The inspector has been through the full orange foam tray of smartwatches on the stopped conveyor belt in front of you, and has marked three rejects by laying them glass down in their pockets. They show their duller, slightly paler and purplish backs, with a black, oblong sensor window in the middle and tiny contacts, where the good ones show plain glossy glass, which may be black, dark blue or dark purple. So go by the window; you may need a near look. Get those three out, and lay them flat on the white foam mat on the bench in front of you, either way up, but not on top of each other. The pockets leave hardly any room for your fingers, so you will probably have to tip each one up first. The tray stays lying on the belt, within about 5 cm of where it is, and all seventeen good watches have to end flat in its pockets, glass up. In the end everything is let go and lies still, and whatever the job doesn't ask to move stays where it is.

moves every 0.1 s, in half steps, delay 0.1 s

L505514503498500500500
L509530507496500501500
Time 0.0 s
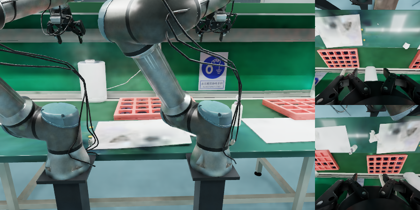C519 R562520528500588548400502498087 L402523523500588548400502497088

L523566516490498504500
L533596527485498505500
L549632540479496508500
L561658549475496510500
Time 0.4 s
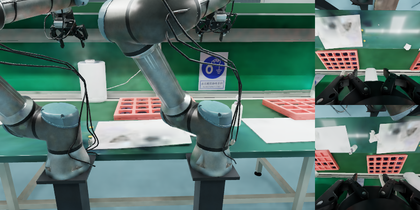C519 R562520528500588548400502498087 L404529525499589545400501496088

L571674559471496511500
L580684566471496511500
L585684571469496511500
L590684576469496511500
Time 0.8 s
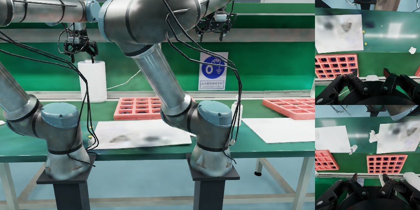C519 R562520528500588548400502498087 L412549532495594534400496495088

L592682580469494511500
L595680583469494511500
L600678587469494511500
L602674590469494511500
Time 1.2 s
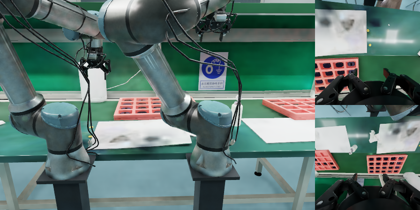C519 R562520528500588548400502498087 L423571542490597522401491493088

L605670594469496511500
L605668596469496511500
L603662594471496511500
L598656591473496511500
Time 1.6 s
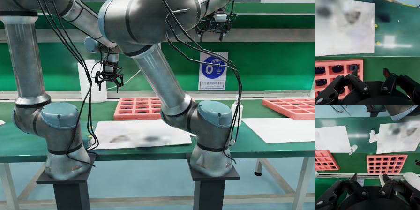C519 R562520528500588548400502498087 L435591553485598509401485493088

L584634577481496507500
L572614565487498504500
L555588548492498501500
L540568536
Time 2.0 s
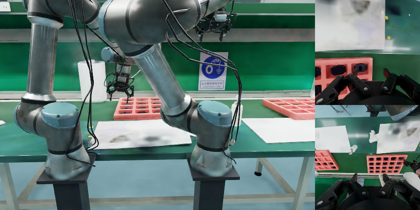C519 R562520528500588548400502498087 L446608563481598500402481493088

L526546524
L517528515
L510516509
L507508505
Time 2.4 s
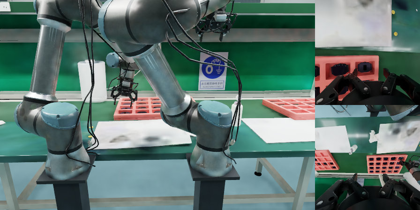C519 R562520528500588548400502498087 L450614566481598498402481493088

L505504503
hold
hold
hold
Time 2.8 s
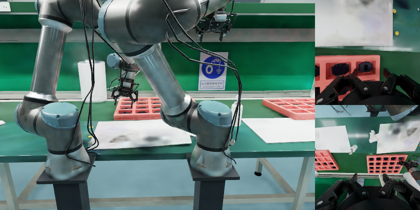C519 R562520528500588548400502498087 L450615567481598498402481493088

hold
hold
L498510500500500500484
L498524500500500500484
L496534501500500500484
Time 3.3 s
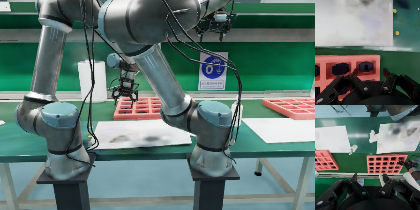C519 R562520528500588548400502498087 L450615567481598498402481493088

L496542499
L496542499
L498540498500500502500
L498532498
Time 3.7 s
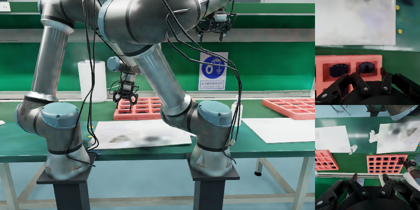C519 R562520528500588548400502498087 L450620567481598498402481493072

L498526498
L498518498
L498512498
L494508499
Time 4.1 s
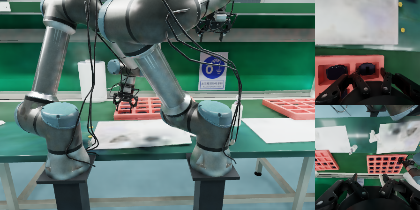C519 R562520528500588548400502498087 L450623567481598499402481493072

L491504497
L488504498
L483502497
L481500497
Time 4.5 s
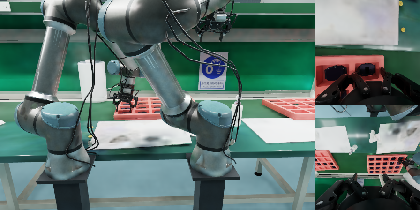C519 R562520528500588548400502498087 L450624567481598499402481493072

L479500497
L477498498
L475498496
L479498497
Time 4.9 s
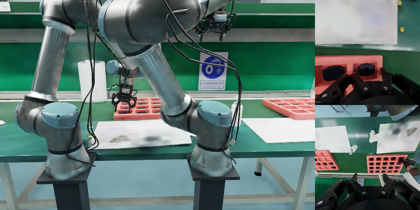C519 R562520528500588548400502498087 L448624567481598499402481493072

L485498496
L489498498
L491500497
L493500497
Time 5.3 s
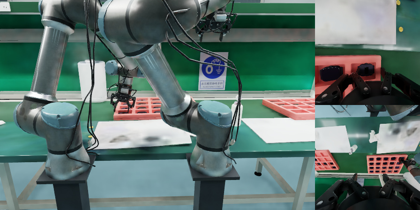C519 R562520528500588548400502498087 L447623567481598499402481493072

L494500499
L494500499
L494500499
L500496498499500508500
L506494499498500514500
L506494499499500516500
L508496501498500514500
L508500501498500511500
L506504501499500508500
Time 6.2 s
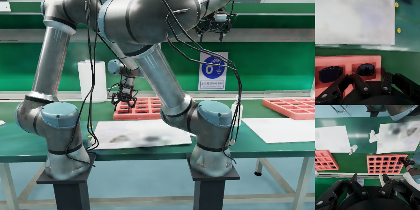C519 R562520528500588548400502498087 L447623567475597498403475493072

L506508501499500506500
L506508501
L506508499
L506508499
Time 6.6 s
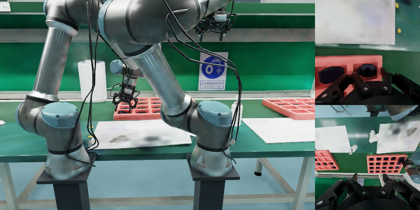C519 R562520528500588548400502498087 L448624567473596498404473493072

L504506499499500504500
L502504500
L496500499499500506500
L488496500499500506500
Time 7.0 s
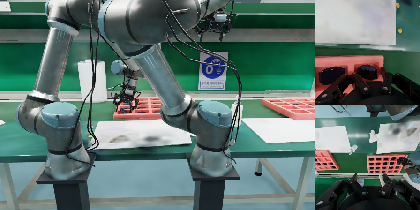C519 R562520528500588548400502498087 L449624567472596498404472493072

L484496499499500508500
L477494498499500508500
L479494497499500506500
L481494497
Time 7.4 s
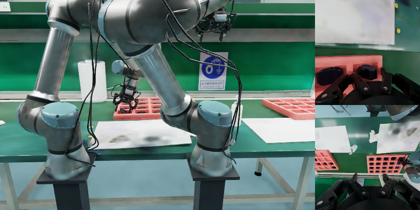C519 R562520528500588548400502498087 L448624567469595498405469493072

L491496497
L500496498
L508500501500500498500
L514502500
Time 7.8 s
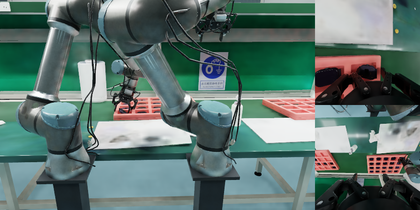C519 R562520528500588548400502498087 L446624567468595497406468493072

L514504502
L511506502
L506504501
L504502501
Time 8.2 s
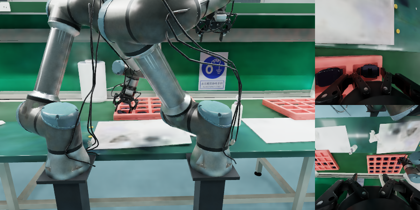C519 R562520528500588548400502498087 L448624567469595497405469493072

hold
hold
hold
L500498500500500500473
L500498500500500500473
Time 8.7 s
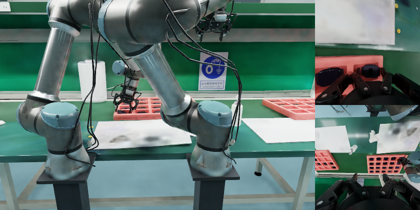C519 R562520528500588548400502498087 L448625567469595497405469493072

L500498500500500500473
L502498500
L502488500500500500484
L502476500500500500484
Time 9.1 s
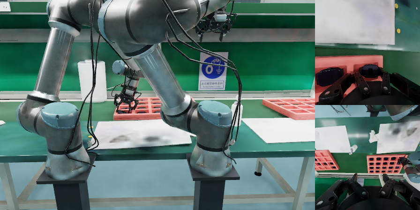C519 R562520528500588548400502498087 L448625567469595497405469493061

L502452500500500498484
L500432500
L500426476501500492490
L498426450502500486490
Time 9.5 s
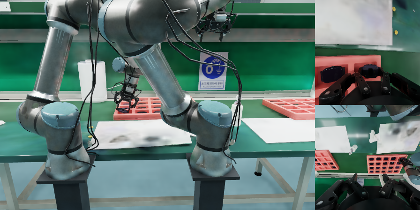C519 R562520528500588548400502498087 L449620567469595497405469493061

L498440401502500475490
L497456359503500467490
L497476326504500461490
L497492304503500457490
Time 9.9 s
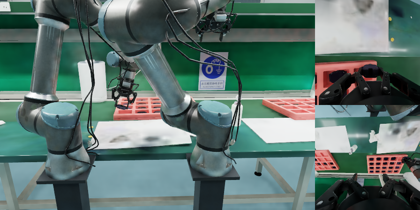C519 R562520528500588548400502498087 L449612557478597498403478493061

L496520308503500457490
L498544316503500457490
L497564359504500463490
L499576399503500469490
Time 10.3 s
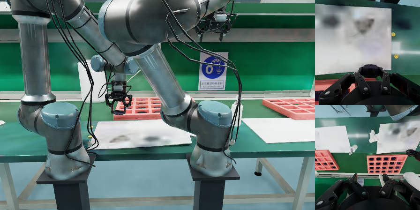C519 R562520528500588548400502498087 L448614534496600499400496493061

L498572438503500479490
L498564466502500488490
L497546482501500494490
L498530490
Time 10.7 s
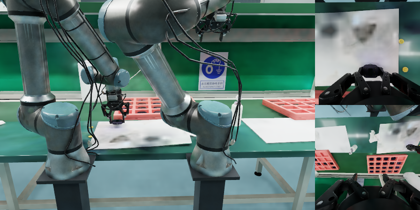C519 R562520528500588548400502498087 L449622525506600500400506493061

L497516494
L497508496
L498504498
hold
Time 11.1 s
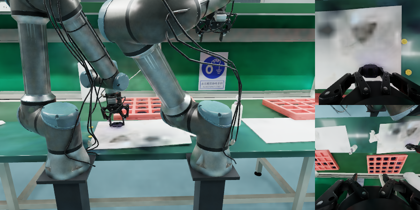C519 R562520528500588548400502498087 L448625524507600501401507493061

hold
hold
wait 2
L500500500500500500514
L500500500500500500511
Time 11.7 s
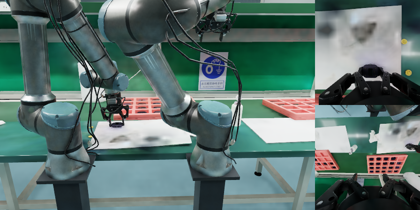C519 R562520528500588548400502498087 L448625524507600500401507493061

L500488500500500500511
L500478500500500500511
L500460500500500500505
L502442502
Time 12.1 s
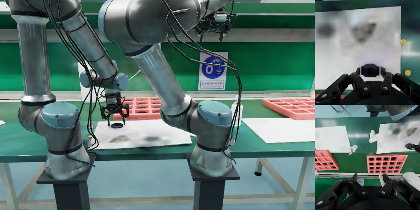C519 R562520528500588548400502498087 L448624524507600500400507493072

L502430524500500502500
L502422548499500506500
L502432597500500512500
L501444642499500516500
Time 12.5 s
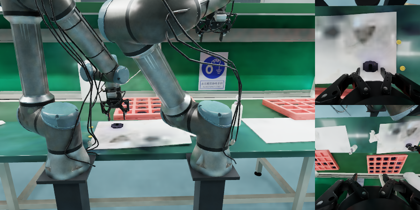C519 R562520528500588548400502498087 L448617526506600500400506493072

L500462679499500520500
L499478701498500523500
L499488713498500525500
L499496721498500525500
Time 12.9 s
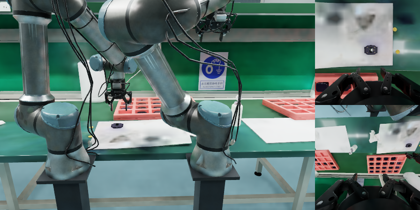C519 R562520528500588548400502498087 L449611545498600500400498493072

L500504715498500525500
L499512709498500523500
L499524675499500520500
L500534644499500516500
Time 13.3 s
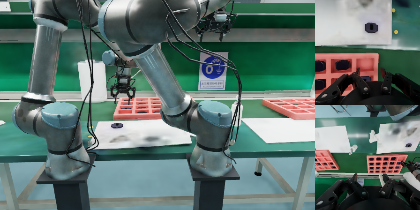C519 R562520528500588548400502498087 L449611571488599499401488493072

L498540598498500512500
L500544563499500508500
L500534535
L499524518
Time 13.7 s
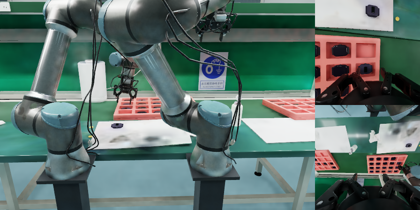C519 R562520528500588548400502498087 L449616585482598498402482493072

L500512510
L501506506
hold
hold
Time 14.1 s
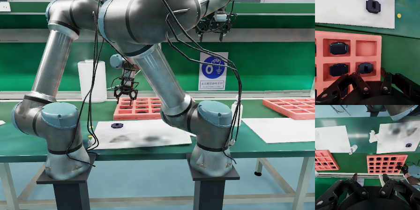C519 R562520528500588548400502498087 L448618587481598498402481493072

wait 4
L500510498
L500520500
L500528500
L500534498
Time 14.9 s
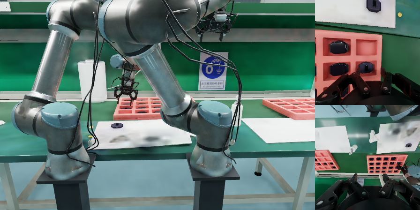C519 R562520528500588548400502498087 L449619587481598499402481493072

L500530498
L500526498
L500518498
L500512498
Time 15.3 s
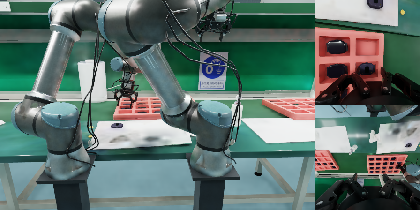C519 R562520528500588548400502498087 L449622587481598499402481493072

L495508497
L493506497
L487504496
L483502497
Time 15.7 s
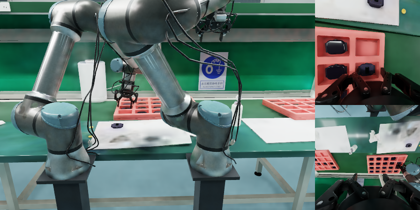C519 R562520528500588548400502498087 L449623587481598499402481493072

L481500497
L479500497
L477498496
L475498496
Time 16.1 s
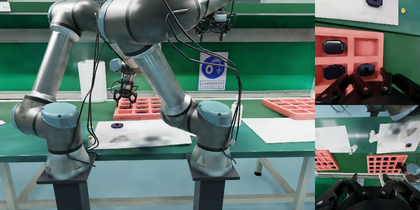C519 R562520528500588548400502498087 L447624587482598499402481493073

L479498497
L485498496
L489498498
L491500497
